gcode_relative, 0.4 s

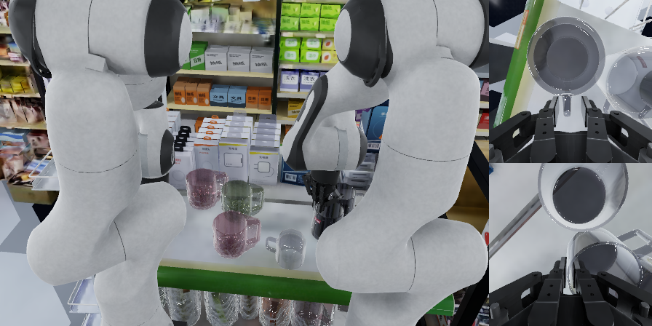R 422 -146 75, 3 3 -100, -68 -74 -4, 8. L 317 281 85, -2 5 -100, 94 34 0, 29. Camera -472 -45 838, 81 10 -58, 12 -99 0

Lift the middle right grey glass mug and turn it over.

T1 G91 G1 X-2.2 Y3.9 Z11.6 A0.0 B-0.2 C0.1 S0.3
T2 G91 G1 X1.5 Y-4.8 Z33.5 A-0.1 B-0.2 C0.1 S31.7
